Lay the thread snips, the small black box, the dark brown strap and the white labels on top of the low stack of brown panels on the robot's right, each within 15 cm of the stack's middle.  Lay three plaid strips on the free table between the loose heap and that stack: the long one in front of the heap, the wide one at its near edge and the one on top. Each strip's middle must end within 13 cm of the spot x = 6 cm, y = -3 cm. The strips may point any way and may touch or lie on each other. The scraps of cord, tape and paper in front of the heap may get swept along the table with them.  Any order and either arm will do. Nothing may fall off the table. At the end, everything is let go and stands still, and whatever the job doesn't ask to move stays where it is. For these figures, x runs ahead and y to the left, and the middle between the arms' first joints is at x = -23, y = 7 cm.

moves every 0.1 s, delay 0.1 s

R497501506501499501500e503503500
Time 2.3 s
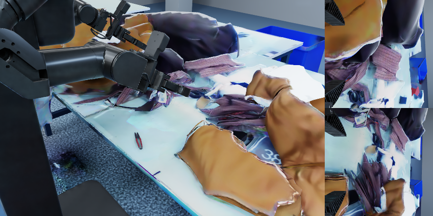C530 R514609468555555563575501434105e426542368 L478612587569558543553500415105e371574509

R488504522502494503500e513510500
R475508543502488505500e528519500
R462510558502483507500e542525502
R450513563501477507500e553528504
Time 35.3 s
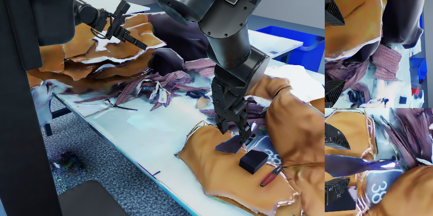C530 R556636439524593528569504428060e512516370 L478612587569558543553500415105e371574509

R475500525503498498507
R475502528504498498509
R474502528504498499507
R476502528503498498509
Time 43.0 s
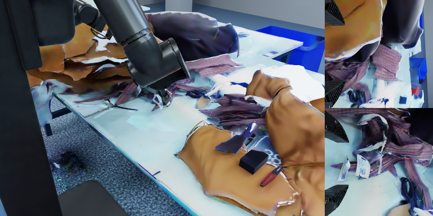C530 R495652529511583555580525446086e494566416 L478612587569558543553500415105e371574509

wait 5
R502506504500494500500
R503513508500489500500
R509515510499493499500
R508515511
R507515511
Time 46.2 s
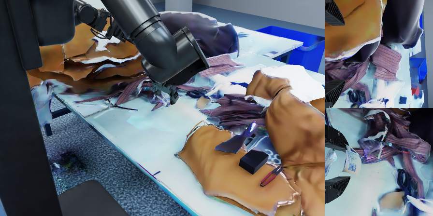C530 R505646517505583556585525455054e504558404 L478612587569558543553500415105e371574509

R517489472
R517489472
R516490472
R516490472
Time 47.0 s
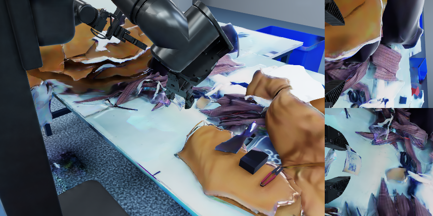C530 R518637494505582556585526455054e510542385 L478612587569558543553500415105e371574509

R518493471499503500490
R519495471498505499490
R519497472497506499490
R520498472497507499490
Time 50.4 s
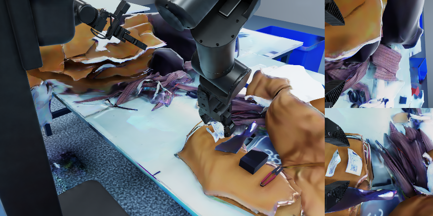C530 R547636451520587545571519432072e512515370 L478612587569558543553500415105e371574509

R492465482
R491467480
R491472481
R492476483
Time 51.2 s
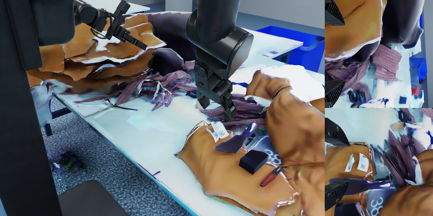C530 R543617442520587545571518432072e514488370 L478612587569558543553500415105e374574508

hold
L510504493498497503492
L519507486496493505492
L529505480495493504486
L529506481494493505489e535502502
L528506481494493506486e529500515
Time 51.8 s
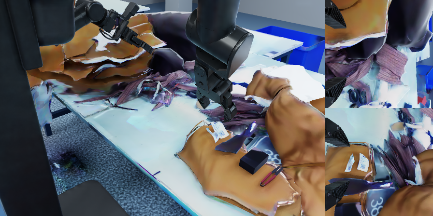C530 R543617442520587545571518432072e514488370 L485615581560566546561500421095e383575507

L527505483495493506490
L527509483495493506486
L526513484495493506490
L524517488495495506492
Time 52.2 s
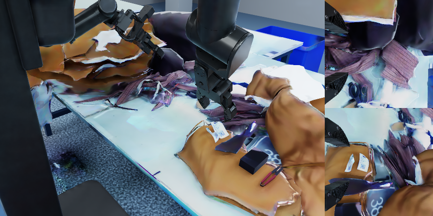C530 R543617442520587545571518432072e514488370 L495619574547575547570500429080e394575513

L522520489494498506500
L513512494496499503500
L510511497497499502500
L509516497497499503500e509495515
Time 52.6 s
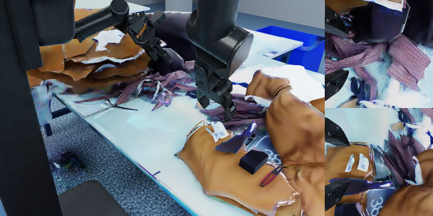C530 R543617442520587545571518432072e514488370 L502626570540581543573499432074e402573519

L509515497497500504500e510494516
L505510500498500503500
L505507499
L505508498499499501500
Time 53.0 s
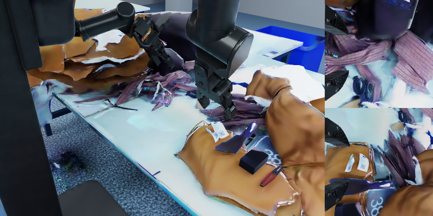C530 R543617442520587545571518432072e514488370 L505632569537584540574500433074e405571524

L505507497498500502500e503495515
L505505498e502494519
L502506503500500502500
L503507498
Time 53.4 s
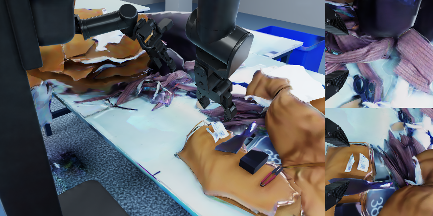C530 R543617442520587545571518432072e514488370 L506634568535586538574500433074e406570527

L504505499499499501500
L503503499e502496511
Le499497512
L499500503
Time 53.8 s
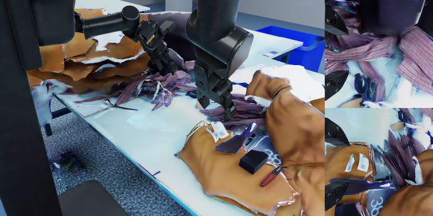C530 R543617442520587545571518432072e514488370 L507636568534587537575499434074e408569529

hold
hold
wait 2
L503509504
L506520508
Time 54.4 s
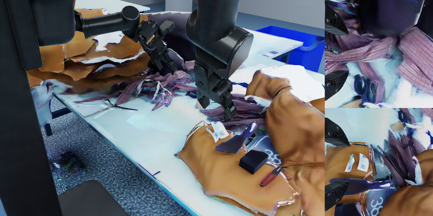C530 R543617442520587545571518432072e514488370 L507637568534586537575500433074e408568531

L505523508
L505520506e509491513
L506518506e509491514
L504518509
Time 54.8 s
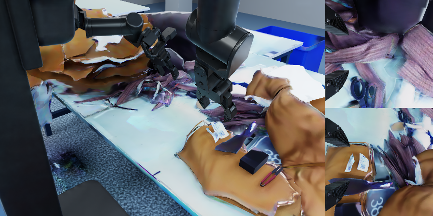C530 R543617442520587545571518432072e514488370 L510645571534587537575499434074e411566534

L502511504500500501460
L501503500500500501460
L502499499500500500460e500497506
L500501499500500500460e499498506
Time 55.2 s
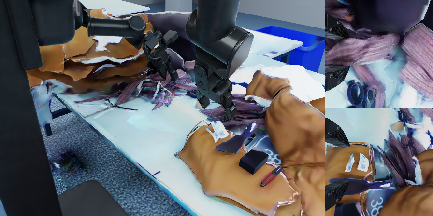C530 R543617442520587545571518432072e514488370 L511648572533587537575499434052e414564536

L499501501501501500460
L499501500500500500460
L499485494
L499469490
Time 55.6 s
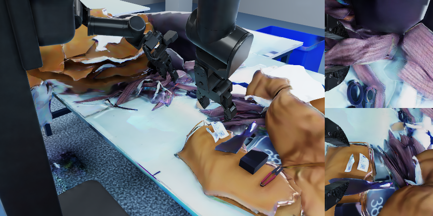C530 R543617442520587545571518432072e514488370 L510648572533587538575500434052e413564537

L502462490
L501465491
L500481494e494498508
L500500500
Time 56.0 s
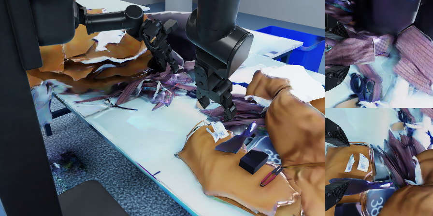C530 R543617442520587545571518432072e514488370 L511634568533587537575499434052e410565537

L500500500500500500490
L501497497
L502496498
hold
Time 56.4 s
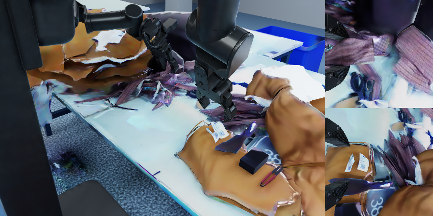C530 R543617442520587545571518432072e514488370 L510634568533587537575499434052e409565538

hold
hold
hold
hold
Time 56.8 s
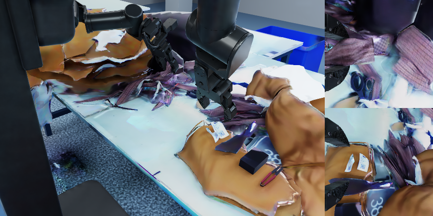C530 R543617442520587545571518432072e514488370 L510634568533587537575499434052e409565538

hold
hold
hold
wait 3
L501500486
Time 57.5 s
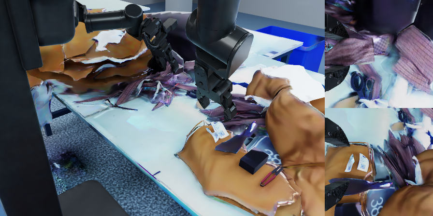C530 R543617442520587545571518432072e514488370 L510634568533587537575499434052e409565538

L502499472
L503501461
L502501462
L502501462e499503493
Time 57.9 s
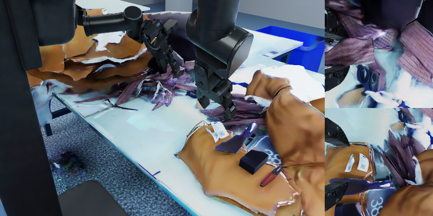C530 R543617442520587545571518432072e514488370 L511633558533587537576499434052e409567534

L503501462e500502496
L502500464
L503499463
L502503461
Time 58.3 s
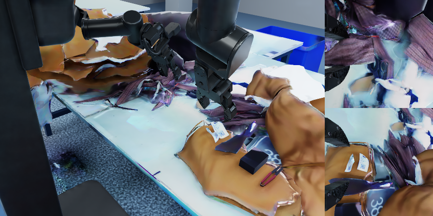C530 R543617442520587545571518432072e514488370 L512632543533587537576499435052e409568530

L501504462499502500490
L499507462499506500490e499501499
L498508463499510500490e498499506
L498509466501512500490
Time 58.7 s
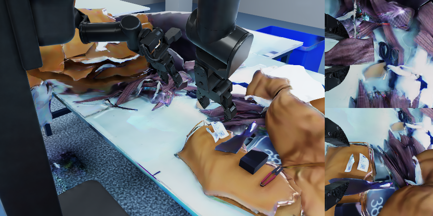C530 R543617442520587545571518432072e514488370 L512634528535587534572498430052e409569525

L499510465500511499490
L497512465499511500490
L497513464499511500490e500500501
L498512464499511499490e502499502
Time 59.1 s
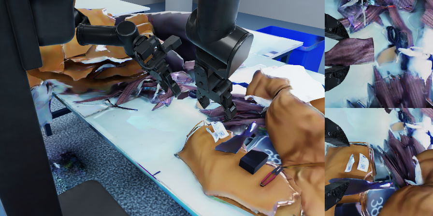C530 R543617442520587545571518432072e514488370 L512638514541587528560497420052e408570525

L497512466500511500490
L497512467500511500490
L497512465499511499490
L494514468499511500490
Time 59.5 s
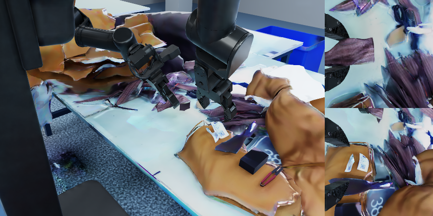C530 R543617442520587545571518432072e514488370 L511643500546586520547496412052e409570525

L491517468500511500490e503499499
L489520473500506500490
L488521478
L491514487
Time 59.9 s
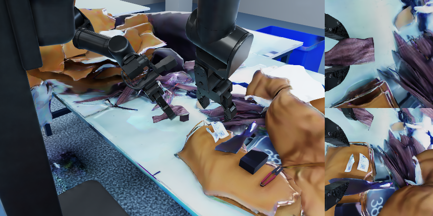C530 R543617442520587545571518432072e514488370 L509649489549586515537495407052e409570523

L489514488
L490515490
L488515487
L492510492
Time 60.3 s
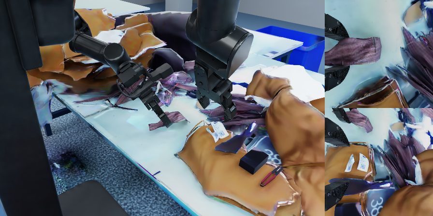C530 R543617442520587545571518432072e514488370 L504655484549586515537495407052e408571520

L495507493
L496507494e503499500
L495508493e503499500
L496506496
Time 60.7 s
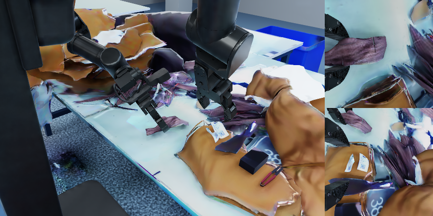C530 R543617442520587545571518432072e514488370 L502658482548586514537495407052e407571519

L496506495
L496506494
L495506494
L497503496500500500517
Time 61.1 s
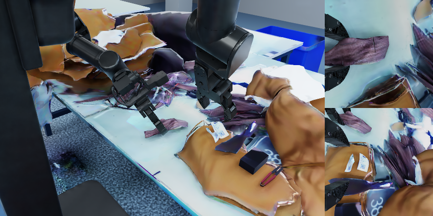C530 R543617442520587545571518432072e514488370 L501660481548586515537495407052e407571518

L499502497500500500517
L500501498500500500514
L499501498500500501506
hold
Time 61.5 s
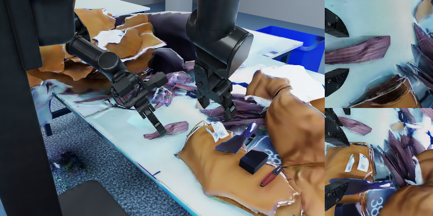C530 R543617442520587545571518432072e514488370 L501660481548586515537495407067e407572517

hold
hold
hold
L495483497
L490466495
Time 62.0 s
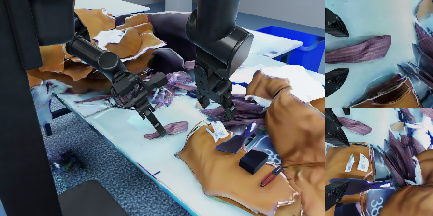C530 R543617442520587545571518432072e514488370 L500659480548587515537496407067e407572517

L486470504501495499500
L481482517503489499500
L477493524504487500500
L478497525503487500500
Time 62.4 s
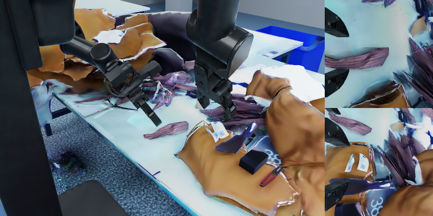C530 R543617442520587545571518432072e514488370 L492649486545586525548500412067e399573520

L478498527504486500500
L478498527504486500500
L478498525504486500506
L477499528504486500506e479503491
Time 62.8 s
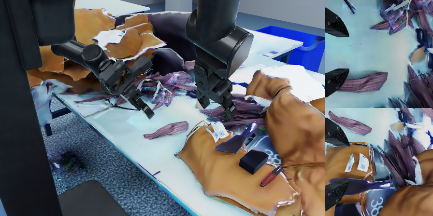C530 R543617442520587545571518432072e514488370 L484649496540584537563505423068e392574520

L477499527504486500506e478503489
L475500527504485501500
L477499526504486501500
L478498528504486500500
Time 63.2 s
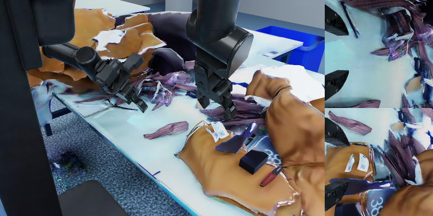C530 R543617442520587545571518432072e514488370 L475648507530581550578510438074e384575517

L479499529504486500500e484501488
L479500529504486501500e485501484
L479503528502491501500
L482503531501497500500
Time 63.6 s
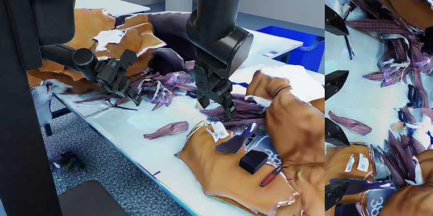C530 R543617442520587545571518432072e514488370 L466648519520578559588513454074e378575514

L484504534
L487504532e480496506
L493502519e486498496
L491502516
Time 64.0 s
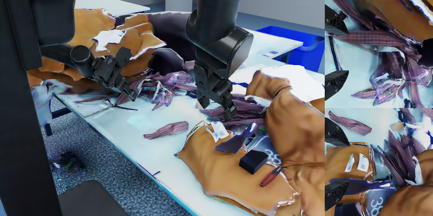C530 R543617442520587545571518432072e514488370 L460650532519577560588514455074e371573519

L493502519
L492502521
L496501513e492499497
L497501510e493499493
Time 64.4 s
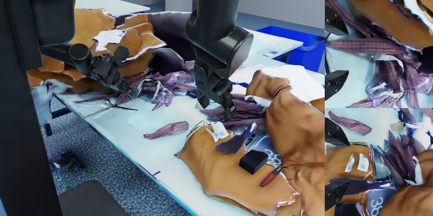C530 R543617442520587545571518432072e514488370 L458651538519577560588514455074e368572521

L495502509
L496501510
L497500508
L498500507
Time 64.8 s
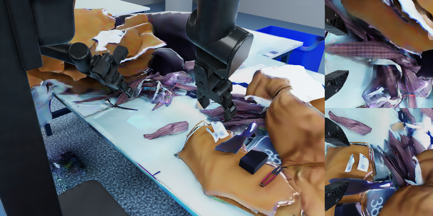C530 R543617442520587545571518432072e514488370 L456651542519578560588514455074e366572520

L498501507e495500494
L498501508e495500492
L497501505
L499499503
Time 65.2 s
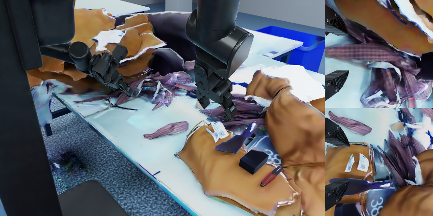C530 R543617442520587545571518432072e514488370 L455652545518578560588514455074e365572518

hold
hold
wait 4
L503508507
L506516514500501500500
